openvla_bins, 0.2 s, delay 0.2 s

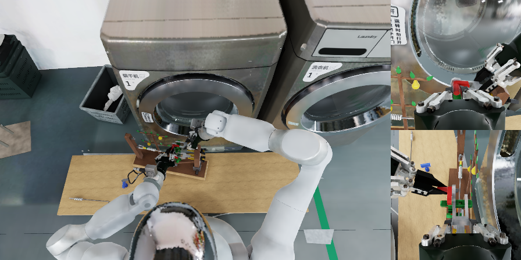R -50 78 1139, -46 35 81, 15 -87 46, 30. L -109 87 1102, 26 -55 80, 96 6 -27, 13. Camera 1491, -2 -47 -88

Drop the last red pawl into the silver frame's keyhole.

129 129 129 127 128 128 0 129 127 127 129 128 128 68
